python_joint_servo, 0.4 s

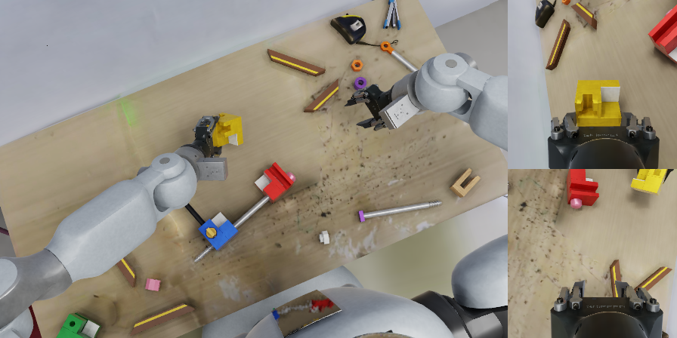R joints -53 15 -10 108 -10 -7 -50, 391 -317 138, 27 28 -92, 92 20 33, 49. L joints 7 -55 73 -92 -6 27 14, 497 -30 81, 42 -47 -78, -77 27 -58, 66. Camera 145 41 1239, 20 -9 -98, -42 -91 0
right.servo_j([-0.917, 0.269, -0.177, 1.892, -0.177, -0.121, -0.877])
right.gripper.move(0.049)
left.servo_j([0.125, -0.955, 1.267, -1.610, -0.100, 0.468, 0.252])
left.gripper.move(0.066)

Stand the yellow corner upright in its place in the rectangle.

right.gripper.move(0.050)
left.servo_j([0.003, -1.055, 1.413, -1.689, 0.068, 0.654, 0.367])
left.gripper.move(0.025)
